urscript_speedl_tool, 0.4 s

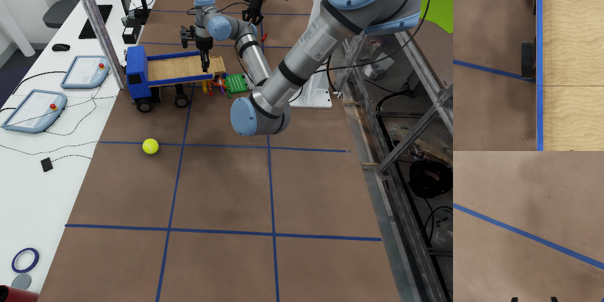R 133 880 1510, -26 86 -43, 92 36 18, 36. L -103 781 1020, -7 100 3, -19 -4 98, 27. Camera 998, 0 82 57, 100 0 0

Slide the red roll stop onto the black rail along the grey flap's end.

speedl(in_tool([0.134, 0.068, -0.038, -0.16, 0.24, 1.10]), a=5) # right
rq_move(150) # right
speedl(in_tool([-0.001, 0.000, 0.001, 0.00, 0.00, 0.00]), a=5) # left
rq_move(175) # left
